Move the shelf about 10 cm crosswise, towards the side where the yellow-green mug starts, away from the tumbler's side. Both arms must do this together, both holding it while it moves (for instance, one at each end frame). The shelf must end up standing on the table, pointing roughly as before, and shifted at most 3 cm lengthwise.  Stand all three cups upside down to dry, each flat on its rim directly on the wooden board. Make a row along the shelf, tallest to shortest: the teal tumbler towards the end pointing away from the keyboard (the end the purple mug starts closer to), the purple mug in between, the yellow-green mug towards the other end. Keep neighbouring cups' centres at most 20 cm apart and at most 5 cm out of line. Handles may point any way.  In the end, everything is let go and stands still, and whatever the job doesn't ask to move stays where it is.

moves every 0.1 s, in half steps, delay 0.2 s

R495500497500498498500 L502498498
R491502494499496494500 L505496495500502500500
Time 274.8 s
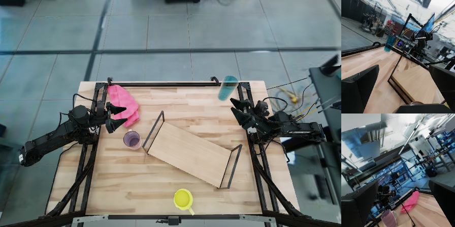C565 R564659336418468546525553581081 L447684335596506528528457414081

R463508468491478477464 L521480482502512502461
R438514445484464460464 L537466468504518501461
R422518415473452446475 L558444454506524499474
R415522398467450437494 L573436447508526498493
R418532386462454430500 L589434446509524494500
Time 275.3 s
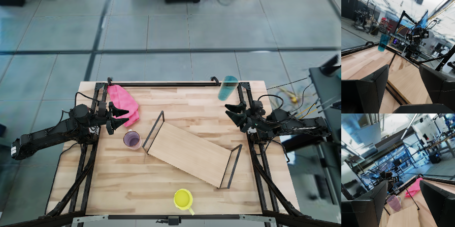C565 R553661327405493529520555581046 L454678329598506517518459411043

R424542382459460426500 L599442444511520492500
R433548379458468423500 L609450442510514488500
R439548377458476423500 L616454439509512486500
R449550375462486422500 L620460436506508480500
R455550374464494419500 L622464435505504475500
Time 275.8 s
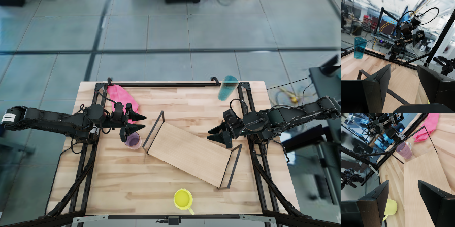C565 R536671300415552492533565569046 L476666316600501501502466406043

R461554373468504419500 L608472438501498471500
R465558374470512420500 L596478440498494470500
R471566375476520421500 L563490459498494478500
R474570379481524422500 L534494477497496486500
R485572391488526429500 L513500493
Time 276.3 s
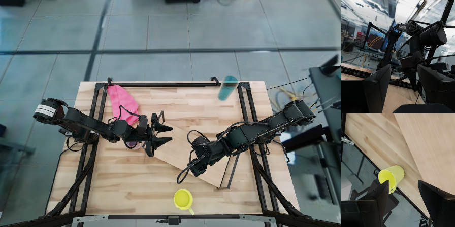C565 R525686266471591470578540548046 L505658300597477501494470405043

R491572404493530434500 L504500499
R496552436497522456500
R499532464499514474500
R499514486500504490500
R501508494
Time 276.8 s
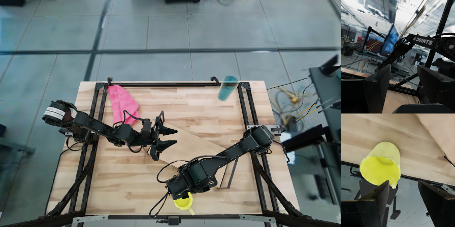C565 R522701246509594467596501529046 L507658299597475502494469405043

hold
R502504498
R502504498
hold
hold
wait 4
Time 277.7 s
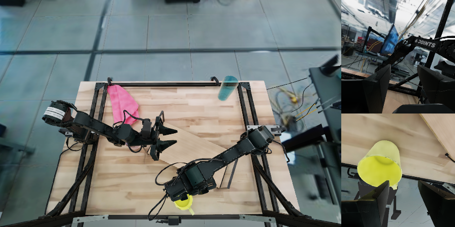C565 R522702246510594467596499528046 L507659299597475502494469405043

R500502500
R500504500
R496518499
R496528499500496500500
R497542494
R498550490
R500544488500498500460
R502536487500498500460
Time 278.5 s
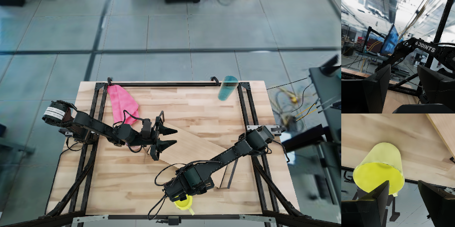C565 R522708245510594467595500530046 L507659299597475502494469405043

R503518493500498500467
R502510498500500500487
R502504500
hold
R502504502
